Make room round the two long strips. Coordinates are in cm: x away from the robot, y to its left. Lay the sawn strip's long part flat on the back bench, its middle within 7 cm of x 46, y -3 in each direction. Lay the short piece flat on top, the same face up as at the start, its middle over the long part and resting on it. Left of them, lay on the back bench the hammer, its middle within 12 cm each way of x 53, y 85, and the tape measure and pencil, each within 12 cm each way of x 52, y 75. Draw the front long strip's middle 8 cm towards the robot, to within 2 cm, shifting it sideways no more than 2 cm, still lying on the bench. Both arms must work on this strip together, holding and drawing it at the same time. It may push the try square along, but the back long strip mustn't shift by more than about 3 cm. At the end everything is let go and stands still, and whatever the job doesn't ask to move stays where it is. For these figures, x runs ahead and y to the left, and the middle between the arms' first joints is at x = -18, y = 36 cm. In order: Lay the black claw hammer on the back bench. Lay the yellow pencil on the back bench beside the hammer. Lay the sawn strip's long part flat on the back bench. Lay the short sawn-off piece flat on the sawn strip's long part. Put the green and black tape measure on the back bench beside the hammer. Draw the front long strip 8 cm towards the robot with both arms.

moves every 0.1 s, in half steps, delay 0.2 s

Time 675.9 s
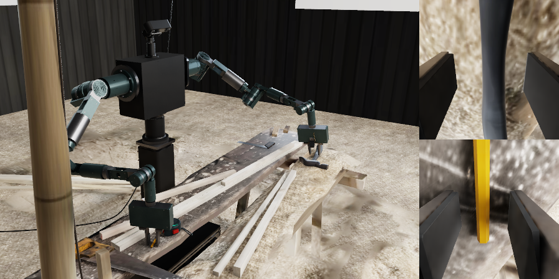C519 R450711571501600500598500481028e368643595 L641697762520597516411511544041e566620810

R500504500
R500500500
hold
R500500500
R500498500
R499496502
hold
R500500500500500500472
R500500500500500500472
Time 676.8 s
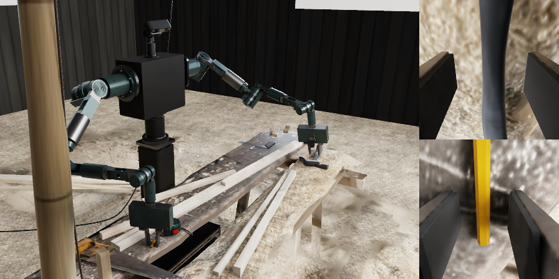C519 R450711571501600500598499481028e368643595 L641697762520597516411511544041e566620810

R500500500500500500494
R500500500500500500494
R500500500500500500494
R500464500
R500428500
R514416514508514496494
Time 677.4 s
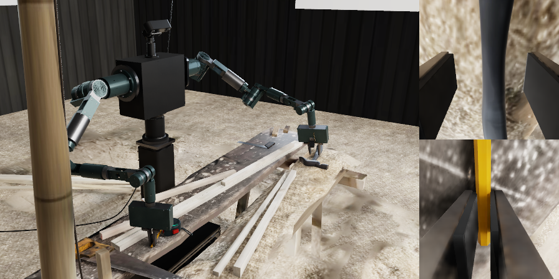C519 R449710572500600501598500481006e368642595 L641697762520597516411511544041e566620810

R524416531516528493494
R535418545518530491494
R542420556518530491494
R525454532510516495494
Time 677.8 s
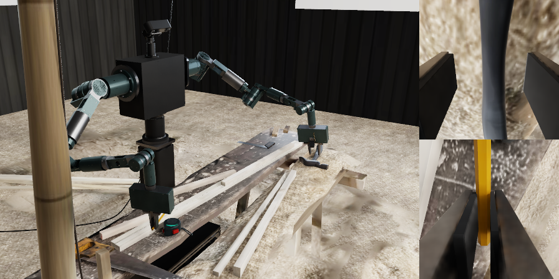C519 R453693577504600509595499468006e370639592 L641697762520597516411511544041e566620810

R507490504
R500500500
hold
R511504509501502498494e506504502
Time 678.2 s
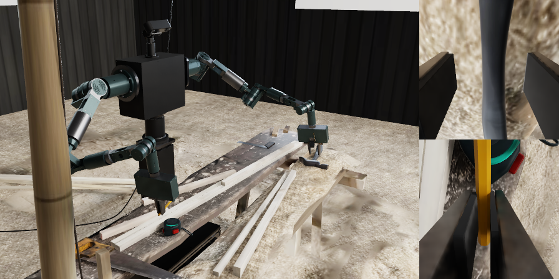C519 R457684582509599514591498458006e374640592 L641697762520597516411511544041e566620810

R538514532507506498494e526512509
R574524568513508498494e555520518
R607528603518510497494e582526527
R631524637520510498494e604524535
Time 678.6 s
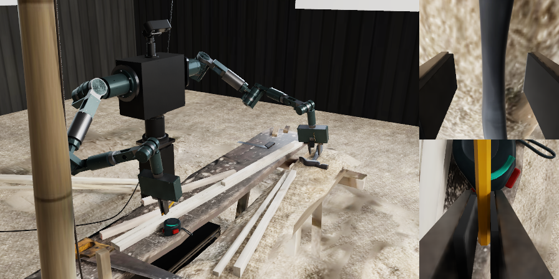C519 R463686588509598517589500455006e378642594 L641697762520597516411511544041e566620810

R648516666520508498494e622516545
R651502687516508500494e634502553
R644490705509504502494e640488561
R630478712e642472567
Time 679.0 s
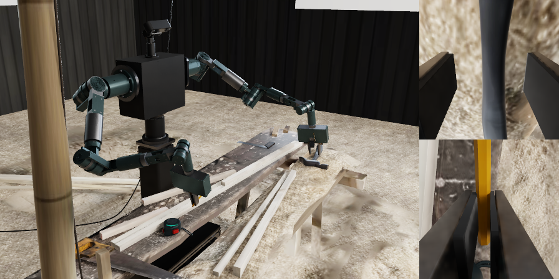C519 R491691618512595530585506447006e401645602 L641697762520597516411511544041e566620810

R606474707497498500494e629460570
R585470687492500501494e617450570
R566468660488498498494e599446568
R549472628488498495494e579450559
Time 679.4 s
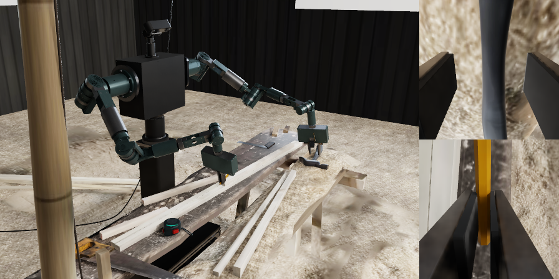C519 R517687661512595530583507445006e428639616 L641697762520597516411511544041e566620810

R532482592490498494494e554462545
R517490554493498496494e529476527
R504496519e512490510
hold
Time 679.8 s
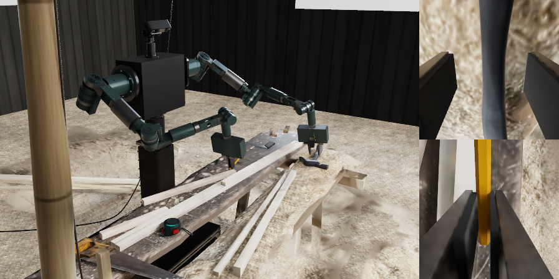C519 R526683686514597522584500446006e444630627 L641697762520597516411511544041e566620810

hold
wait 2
L496500492e500500500
L484496463493502499500e498502499
L463488429484502500500e499508504
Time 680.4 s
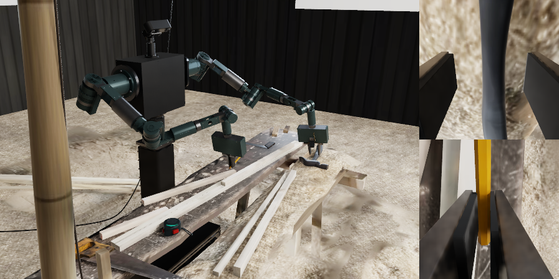C519 R526683687514597522584500446006e445629628 L641697762520597516411511544041e566620810

L439484402479504503500e497512503
L413478380474506506500e495514503
L388472369469506508500e495516506
L361464367470508511500e495516506
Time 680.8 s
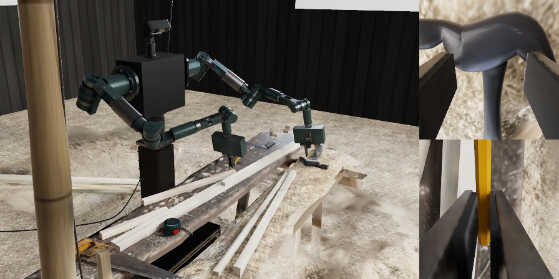C519 R526683687514597522584500446006e445629628 L631694744519598502411516543041e565622811

L336458375470510517500e493516505
L319454392472512521500e493518505
L307448413475512523500e493518505
L306446436478512526500e494518508
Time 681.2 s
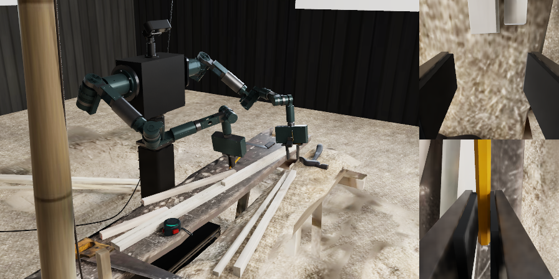C519 R526683687514597522584500446006e445629628 L598686716507597479412516545041e564625811

L316450460481514526500e494516508
L331450480485514524500e495514506
L362458496492510519500e495510503
L399470501496508515500e497508500
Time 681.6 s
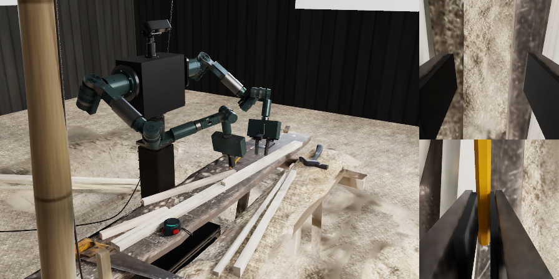C519 R526683687514597522584500446006e445629628 L557674704486592464414507551041e563629812

L441482502498506509500e497504500
L479492500e499502502
hold
hold
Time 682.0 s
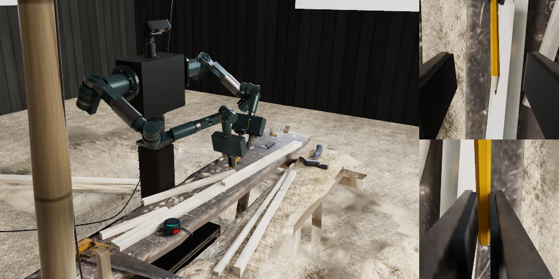C519 R526683687514597522584500446006e445629628 L539668704475589461416500555041e562630813

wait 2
L493524489e493512496
L481566473e479532488
L475574474e478534486
L483538489e488518495
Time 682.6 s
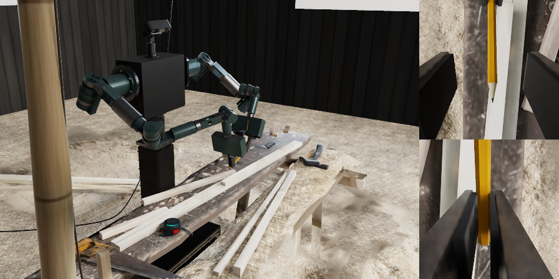C519 R526683687514597522584500446006e445629628 L537672702475589462416500555041e561632812

L496508499
hold
hold
hold
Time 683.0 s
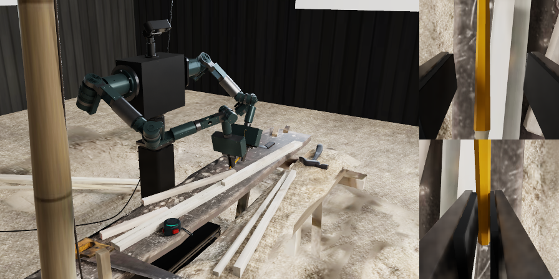C519 R526683687514597522584500446006e445629628 L534680700474589463416499555041e559636810

L502500501498500499460
L500500500498500499460
L500500500500500500482
L500500500502500501495
L500500500500500500495
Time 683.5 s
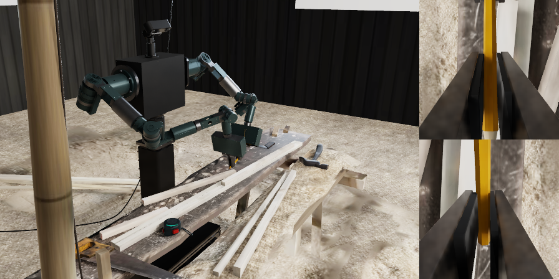C519 R526683687514597522584500446006e445629628 L535680699475589461416501555006e559636810

L500500500500500500495
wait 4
R500500500500500500540
R500500500500500500540
R496462492500500500524
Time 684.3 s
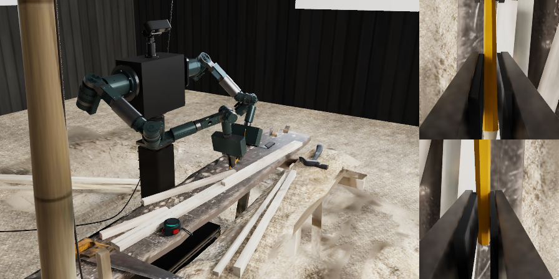C519 R526683687514597522584500446014e445629628 L535680699475589462416500555006e559636810

R489422483
R495448488
R501488498
hold
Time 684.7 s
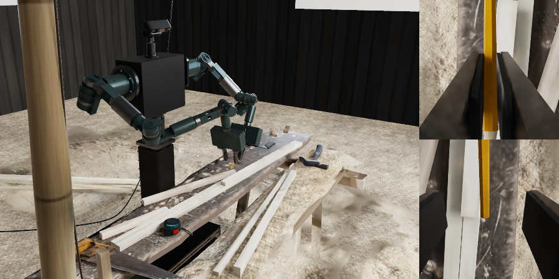C519 R525674685514597521584500446046e445626626 L535680699475589462416500555006e559636810

hold
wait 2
L514502496499496502495e500502503
L554506488497490500495e500500506
L606510482494480500495e502500510
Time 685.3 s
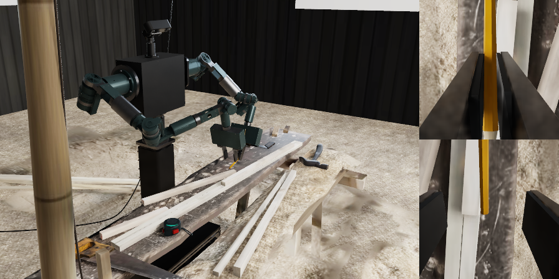C519 R525673684514597522584500446046e446626625 L536680699475589462416500554006e559636810

L653516483492472501495e502500513
L687520496492466501495e502498513
L711526516492460501495e503498515
L716536541490458502495e501500517
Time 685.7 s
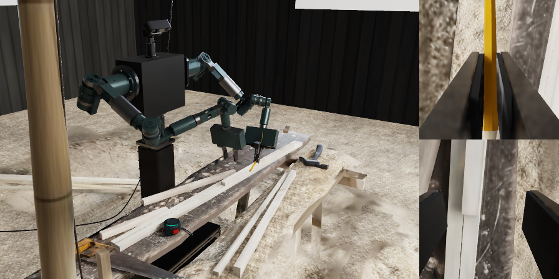C519 R525673684514597522584500446046e445626625 L561683696481587454408501540006e559636812

L711542566492456504495e501500517
L692546583492458504495e501500514
L658548589493464505495e500502513
L625548587496470505495e499500510
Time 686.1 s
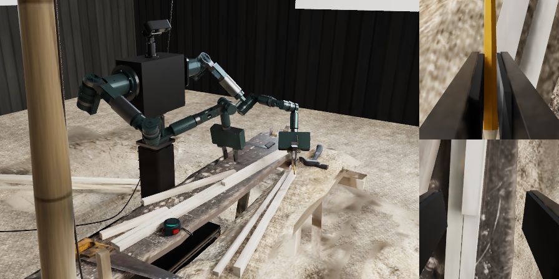C519 R525673684514597522584500446046e445626625 L607691706496583444400502510006e559636816

L587538571496478502495e499500510
L545524543499486502495e499502507
L514510517e499500502
hold
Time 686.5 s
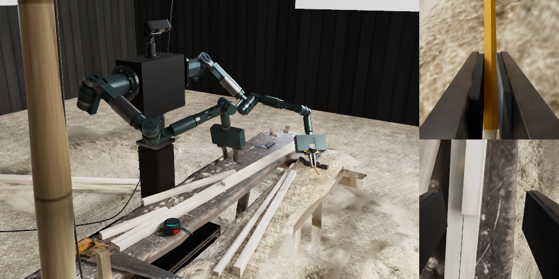C519 R525673684514597522584500446046e445626625 L632700723507581442401500488006e559635818

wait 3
L501514498e498502496
L501538498e495506488
L498540499e495506488
L497520500e497504495
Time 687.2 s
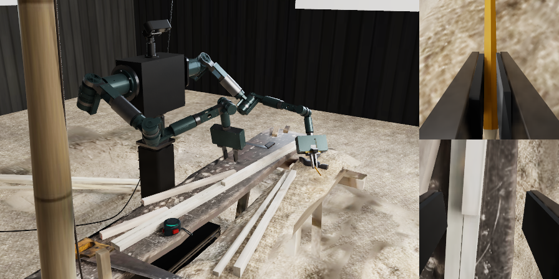C519 R525673684514597522584500446046e445626625 L632702723507581442401500488006e559636817

L499504502
hold
hold
hold
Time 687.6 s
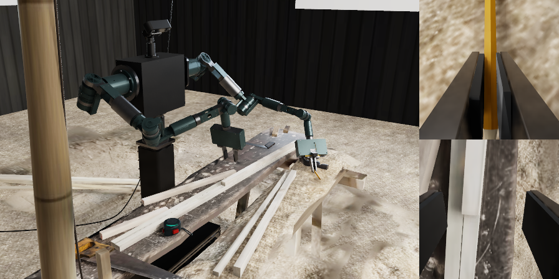C519 R525673684514597522584500446046e445626625 L632706723507581442401500488006e559636816

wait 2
L500500500500500500540
L500500500500500500540
L500500500500500500540
L500500500500500500535
L500500500500500500522
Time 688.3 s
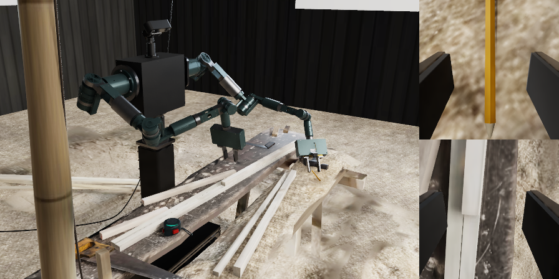C519 R525673684514597522584500446046e445626625 L632706723507581442401500488057e559636816

L500500500500500500505
hold
hold
hold
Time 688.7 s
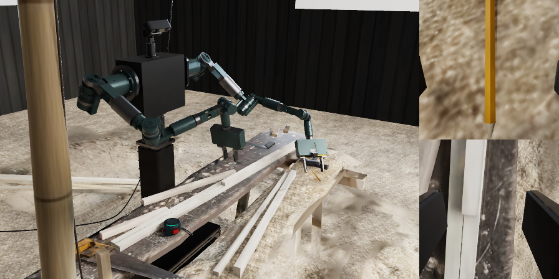C519 R525673684514597522584500446046e445626625 L632706723507581442401500488079e559636816

L500464500
L500428500
L483416499511510499500
L463418497525520498500
L445416493528522498500
L434414491528522498500
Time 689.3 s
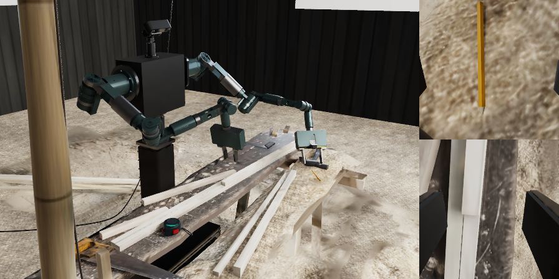C519 R525673684514597521584500446046e445626625 L629693724504585447400500493079e561633818

L430416493528524498500
L431414492527522496500
L430416490524518497500
L431414489518516497500
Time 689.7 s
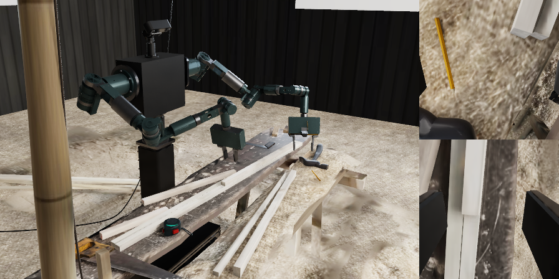C519 R525673684514597521584500446046e445626625 L614675723497595467401500511079e565623813

L461452493508508499500
L493486496
hold
hold
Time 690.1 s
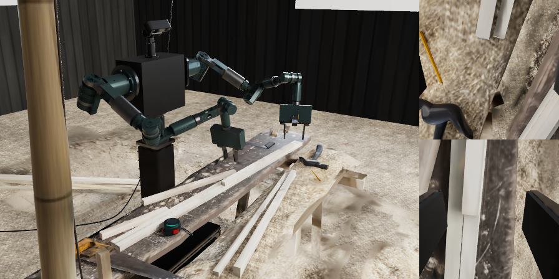C519 R525673684514597521584500446046e445626625 L603661721496597478402500520079e567616808

hold
R487508500499502502500e496508499
R453534503495508509500e482532500
R411560506490514515500e466558506
R379574510486518517500e451578508
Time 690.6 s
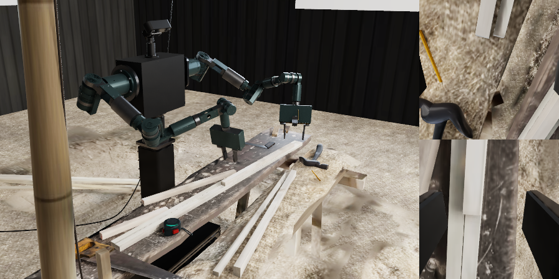C519 R523675685513597520583501444046e444628625 L603661721496597478402500520079e567616808

R363572510484522516500e440584512
R359560512484524513500e435582515
R373546511487524510500e436570517
R399530509489520507500e447556516
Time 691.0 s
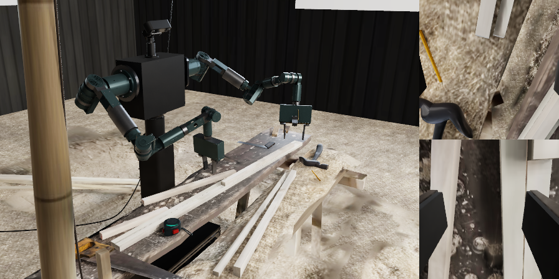C519 R493691686503600505570502429046e433644627 L603661721496597478402500520079e567616808

R438516505495514503500e467532511
R478506505e486512504
R497502500
hold
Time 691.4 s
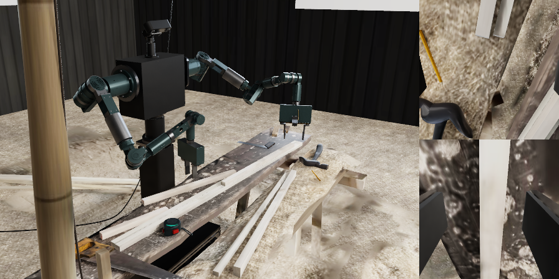C519 R478695687500600500563500422046e424653629 L603661721496597478402500520079e567616808

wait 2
R504528498e492506501
R508580494e473518498
R503590490499502502500e469520497
R495544493e484510500
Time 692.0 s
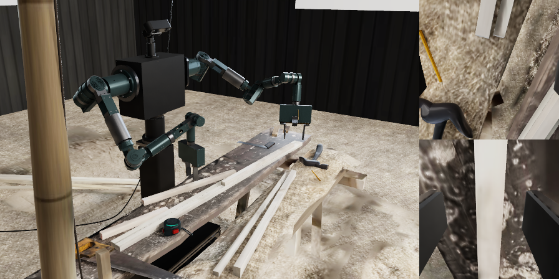C519 R480700687501600500562500422046e423654629 L603661721496597478402500520079e567616808

R497510497
hold
hold
hold
